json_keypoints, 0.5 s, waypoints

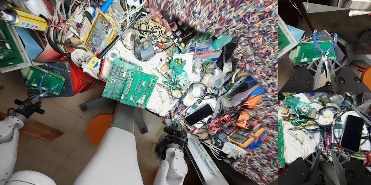R 149 -271 86, 50 -8 -86, -13 -99 1, 25. L -51 480 19, 41 2 -91, -6 -100 -5, 14. Camera 414 100 770, -27 -15 -95, 42 -91 2
{"right": {"points": [89.1, -261.2, 190.0, 151.6, -248.2, 85.9, 145.7, -292.9, 86.5]}, "left": {"points": [-100.3, 477.7, 128.5, -51.7, 462.8, 18.5, -49.6, 496.7, 20.1]}}

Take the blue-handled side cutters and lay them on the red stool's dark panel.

{"right": {"points": [91.8, -257.4, 162.8, 156.5, -253.5, 59.3, 143.3, -296.2, 59.1]}, "left": {"points": [-98.2, 476.8, 90.6, -48.8, 477.6, -19.2, -50.3, 497.5, -18.0]}}
